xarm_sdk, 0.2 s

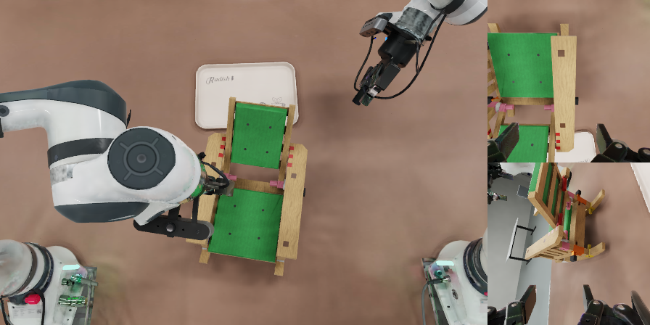R 374 -260 219, -71 57 -42, 53 2 -85, 55. L 142 114 309, 21 -4 -98, 17 99 0, 84. Camera -82 7 1034, 35 2 -94, -1 -100 -2
right.set_servo_cartesian([373.6, -260.3, 219.1, -116.4, -18.3, 60.2])
right.set_gripper_position(552)
left.set_servo_cartesian([142.4, 113.7, 309.0, -180.0, 12.3, 170.5])
left.set_gripper_position(844)

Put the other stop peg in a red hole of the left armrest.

right.set_servo_cartesian([373.5, -260.4, 219.0, -116.4, -18.2, 60.2])
right.set_gripper_position(554)
left.set_servo_cartesian([142.5, 115.5, 308.2, -180.0, 12.4, 170.5])
left.set_gripper_position(847)
